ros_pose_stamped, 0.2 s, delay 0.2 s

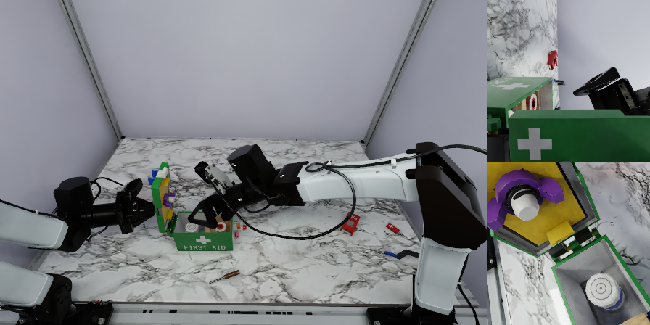R 206 98 161, 7 83 -56, 84 -35 -41, 95. L 226 225 138, 26 -96 -11, 0 -11 99, 5. Camera -175 -1 643, 76 0 -65, 1 -100 1
right_pose: {position: {x: 0.2063, y: 0.0979, z: 0.1611}, orientation: {x: -0.781, y: -0.412, z: -0.254, w: 0.395}}
right_gripper: {position: 0.0952}
left_pose: {position: {x: 0.2258, y: 0.2254, z: 0.1382}, orientation: {x: 0.739, y: 0.085, z: 0.098, w: 0.661}}
left_gripper: {position: 0.0051}

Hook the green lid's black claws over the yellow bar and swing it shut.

right_pose: {position: {x: 0.2065, y: 0.0979, z: 0.1613}, orientation: {x: -0.781, y: -0.412, z: -0.254, w: 0.395}}
left_pose: {position: {x: 0.2286, y: 0.2256, z: 0.1281}, orientation: {x: 0.741, y: 0.087, z: 0.101, w: 0.658}}
left_gripper: {position: 0.0000}
